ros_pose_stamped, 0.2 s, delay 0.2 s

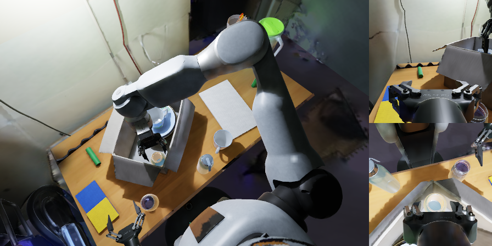R 358 -14 185, -40 11 -91, 26 97 0, 69. L 294 211 150, 95 -16 -27, -16 -99 2, 102. Camera 147 11 963, 30 -25 -92, -63 -77 0
right_pose: {position: {x: 0.3576, y: -0.0137, z: 0.1852}, orientation: {x: -0.128, y: -0.969, z: -0.028, w: 0.208}}
right_gripper: {position: 0.0693}
left_pose: {position: {x: 0.2943, y: 0.2110, z: 0.1501}, orientation: {x: 0.795, y: -0.059, z: 0.602, w: 0.056}}
left_gripper: {position: 0.1018}

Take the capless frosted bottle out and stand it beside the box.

right_pose: {position: {x: 0.3577, y: -0.0139, z: 0.1786}, orientation: {x: -0.132, y: -0.969, z: -0.028, w: 0.209}}
right_gripper: {position: 0.0696}
